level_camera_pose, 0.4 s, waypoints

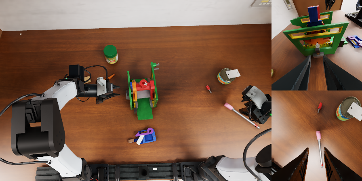R 456 687 184, -23 93 28, 73 -2 68, 38. L -88 697 266, 90 42 13, 8 13 -99, 30. Camera 785, -1 93 36, 100 1 0
R614672296477593528573498568038 L478674317590542513508513401030

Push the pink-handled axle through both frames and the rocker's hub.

R621679294478596519565500576038
